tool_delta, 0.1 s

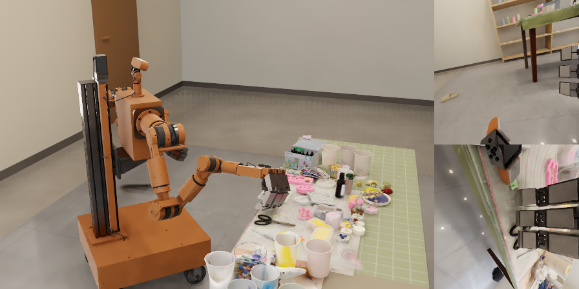R 214 847 1628, -3 99 -16, 13 16 98, 28, tips -132 -58 126, -127 -88 123, -105 -117 124, -83 -142 111. L -234 1079 2910, 85 36 38, 49 -31 -81, 121, tips -132 37 143, -216 178 107, -192 209 104, -162 233 93. Base. Camera 860, 0 34 94, 100 0 0

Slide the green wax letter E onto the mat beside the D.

R496491499508499500499t500500500i500500500m500500500r500500500 L500500500t500500500i500500500m500500500r500500500 B500500500
